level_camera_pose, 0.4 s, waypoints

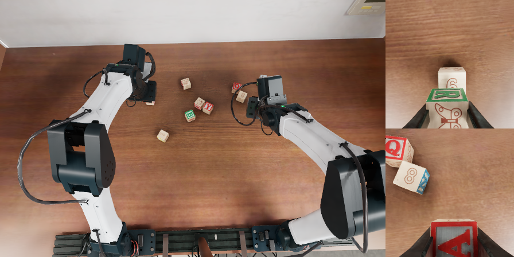R 222 713 354, 7 83 55, 99 0 -13, 29. L -173 718 398, 2 95 30, 100 0 -7, 29. Camera 789, -1 93 35, 100 1 0
R555678338507583555599500487029 L457680350502595530600500493029

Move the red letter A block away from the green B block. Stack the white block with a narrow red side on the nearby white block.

R563687335521581554594499465000 L457677350502594533600500494000
